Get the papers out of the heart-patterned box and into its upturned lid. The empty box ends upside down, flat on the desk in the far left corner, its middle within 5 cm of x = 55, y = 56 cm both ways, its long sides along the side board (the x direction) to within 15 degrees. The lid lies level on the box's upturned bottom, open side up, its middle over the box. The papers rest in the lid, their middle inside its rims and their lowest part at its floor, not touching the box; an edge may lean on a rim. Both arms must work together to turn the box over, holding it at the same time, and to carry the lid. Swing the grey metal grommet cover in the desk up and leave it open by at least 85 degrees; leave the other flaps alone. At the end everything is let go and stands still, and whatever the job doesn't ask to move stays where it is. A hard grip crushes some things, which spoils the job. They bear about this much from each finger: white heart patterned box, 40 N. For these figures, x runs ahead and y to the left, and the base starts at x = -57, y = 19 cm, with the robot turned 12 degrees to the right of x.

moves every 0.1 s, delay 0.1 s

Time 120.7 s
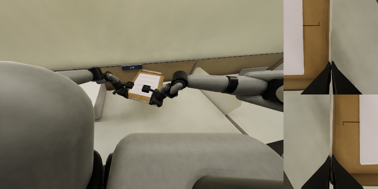C546 R514607335457589514531500595003e602538293 L475607347544589485468500405003e418527278

R482497503 L481498504500501501497
R485497503 L484498503
R489498502 L487498504
R490499501 L488499502500501501497
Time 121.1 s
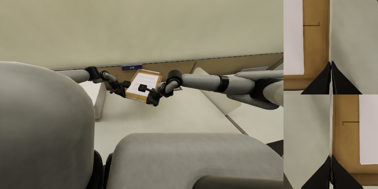C546 R508606336457589515532499595003e599540296 L470606349544589485468500405003e418527277

R490499501500501500498 L489499502
R490498501 L488499502
R491498502 L489499502
R493498501 L491499502500501501497
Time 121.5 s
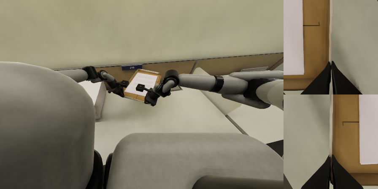C546 R505606336458589516533499594003e597542298 L467606350544589485467500406003e418527277

R496499500 L494499501
R498499500 L496499501
L496500500
L496500500
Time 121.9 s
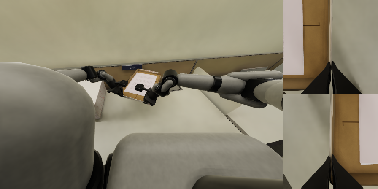C546 R505606336457589516533499594003e596542298 L466606350543589485466500406003e418528277

L496500500
L497500500
L497500500
L498500500
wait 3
B501503506
B502505512
B503508517
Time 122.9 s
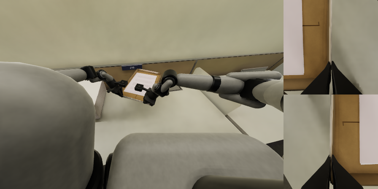C546 R504606336457589516533499594003e595542299 L465606350543589485466500406003e417528277

B504510518
B505510519
B505510518
B506510518
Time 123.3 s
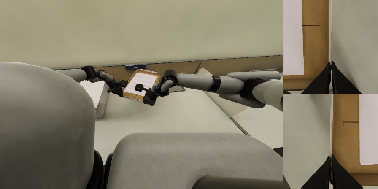C546 R501608333457589515532499595003e592544296 L462608346543589485467500406003e414529273

B506510518
B506511518
B506511519
B505510519
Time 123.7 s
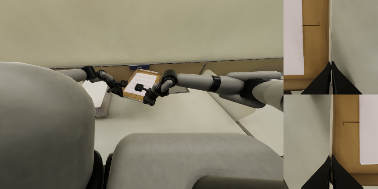C546 R501610334457589515532499595003e593546297 L462610347543589485467500406003e415531274

B505510519
B505510518
B506510518
B506510518
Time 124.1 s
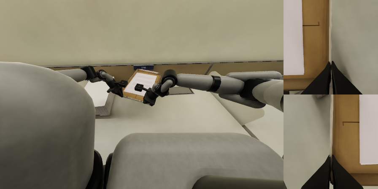C547 R501608332457589515532499595003e593544295 L462608345543589485466500406003e415529272

B506510518
B506510518
B506510518
B506510519
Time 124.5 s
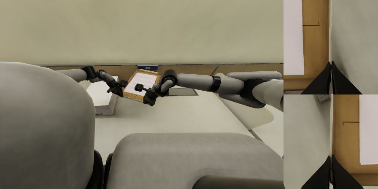C546 R503606333457589515533499595003e594542296 L464606346543589485466500406003e416527274

B505510519
B505510518
B505510518
B506510518
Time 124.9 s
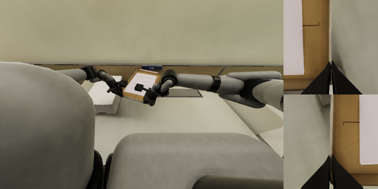C546 R503607333457589515532499595003e594543296 L464607346543589485467500406003e417528273

B506510518
B506510519
B506510518
B506510518
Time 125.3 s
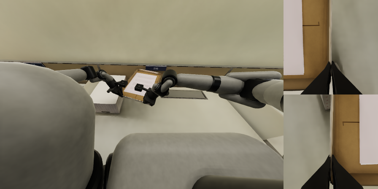C546 R505609333457589515531499595003e598545298 L467609346543589485468500405003e420530272

B506510518
B505510518
B505510519
B505510519
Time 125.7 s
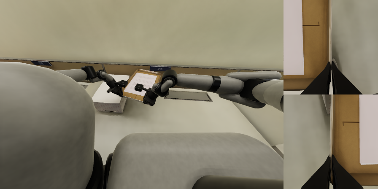C546 R501608332457589515532499595003e593544296 L462608345543589485467500406003e415530272

B506510519
B506510518
B506510518
B506510518
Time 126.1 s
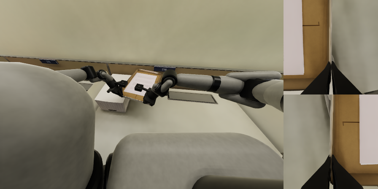C546 R503606330457589515531499595003e595543294 L464606343543589485468500405003e418528269

B506510518
B506510518
B505510518
B505510519
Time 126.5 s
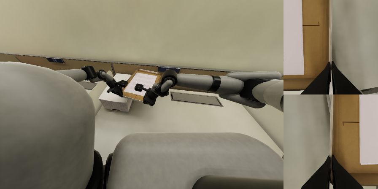C546 R505606332457589516534499594003e596542294 L466606346542589484465500406003e418528274

B505510519
B505510519
B506510518
B506510518
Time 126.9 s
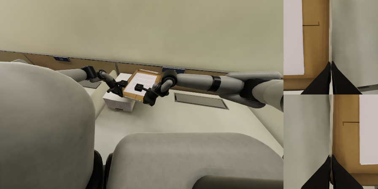C546 R503609335457589515532499595003e595546299 L464609348543589485467500406003e417531275

B506510518
B505510518
B505510518
B505510518
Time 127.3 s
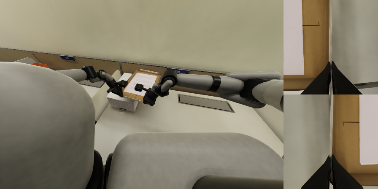C546 R502606334457589515532499595003e594542296 L464606347543589485466500406003e416528274

B505510518
B505510519
B505510519
B505510519
